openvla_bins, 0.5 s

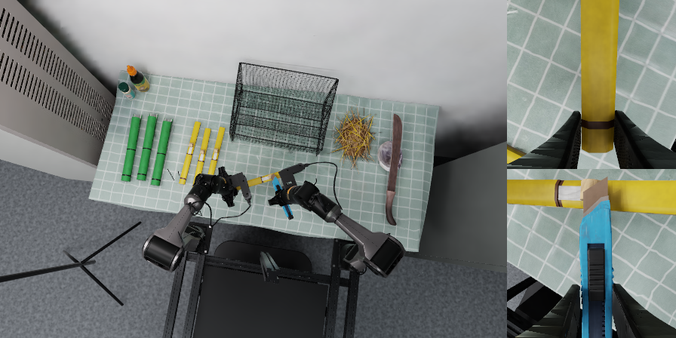R 101 93 1159, -24 10 97, 91 -32 26, 24. L -72 70 1223, 31 11 94, 27 94 -20, 23. Camera 1308, 0 -19 -98

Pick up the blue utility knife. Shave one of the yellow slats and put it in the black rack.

128 128 128 128 128 128 0 146 129 130 127 129 146 0
